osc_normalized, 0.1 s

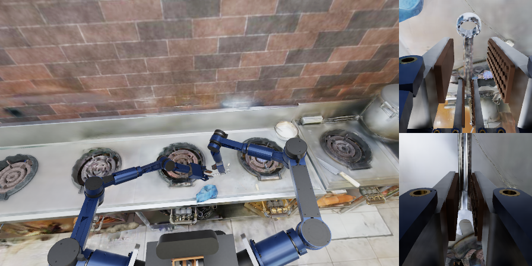R 478 -210 115, 10 -23 -97, 99 10 8, 8. L 473 -130 97, 13 -71 -69, 99 10 8, 27. Camera -108 -28 1222, 64 -4 -77, -8 -100 -2

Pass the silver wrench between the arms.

[0.000, 0.000, 0.000, 0.000, 0.000, 0.000, 1.00, -0.002, -0.013, -0.010, 0.000, 0.000, 0.000, 0.24]
